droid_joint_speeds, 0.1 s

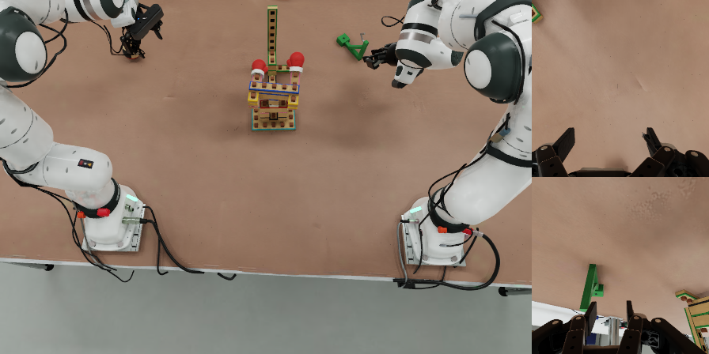R joints 39 14 -20 -134 122 157 43, 562 -332 121, 53 46 -71, -67 74 -2, 41. L joints -8 2 -1 -131 -11 134 124, 514 432 182, -1 -14 -99, -83 56 -7, 89. Camera -307 -3 1138, 36 2 -93, 5 -100 -1

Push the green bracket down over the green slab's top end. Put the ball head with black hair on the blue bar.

[-0.11, 0.36, 0.04, 0.23, 0.27, -0.18, -0.08, 0.53, 0.27, 0.86, 0.15, 1.16, -0.02, -0.76, -0.25, 0.00]
